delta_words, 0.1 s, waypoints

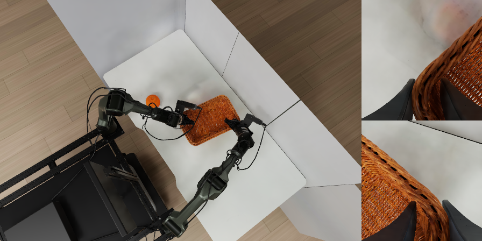R 295 1269 368, 0 77 64, 87 31 -38, 27. L -3 1262 384, 16 94 30, 95 -6 -31, 26. Camera 1376, 0 96 28, 100 0 0

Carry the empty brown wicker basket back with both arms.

R right 6 down 20 tipaway 1 ccw 4 tipright 1 close 5 L right 9 down 26 near 33 ccw 5 close 5
